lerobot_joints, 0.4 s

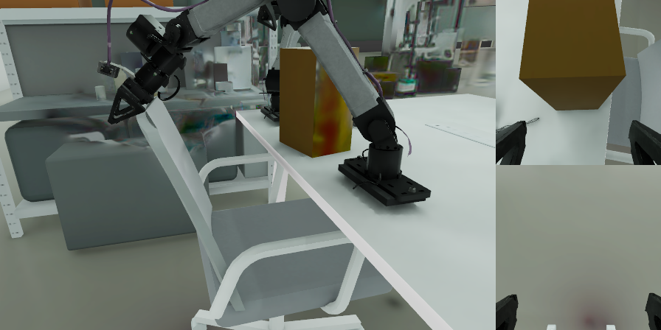R joints 147 125 102 -24 -25 -24, -521 -77 145, -74 -3 -67, -2 100 -2, 89. L joints -131 53 77 -81 -34 -41, -46 136 326, 12 -71 -70, -98 -17 0, 72. Camera -401 -880 302, 21 91 -36, 97 -23 -3
{"right_j1.pos": 146.9, "right_j2.pos": 125.4, "right_j3.pos": 101.8, "right_j4.pos": -23.8, "right_j5.pos": -25.4, "right_j6.pos": -23.6, "right_grip.pos": 99, "left_j1.pos": -131.4, "left_j2.pos": 52.9, "left_j3.pos": 76.9, "left_j4.pos": -81.3, "left_j5.pos": -34.1, "left_j6.pos": -41.3, "left_grip.pos": 80}

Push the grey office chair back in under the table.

{"right_j1.pos": 147.4, "right_j2.pos": 127.7, "right_j3.pos": 102.7, "right_j4.pos": -26.5, "right_j5.pos": -22.9, "right_j6.pos": -24.6, "right_grip.pos": 100, "left_j1.pos": -131.4, "left_j2.pos": 52.9, "left_j3.pos": 76.9, "left_j4.pos": -81.3, "left_j5.pos": -34.1, "left_j6.pos": -41.3, "left_grip.pos": 80}
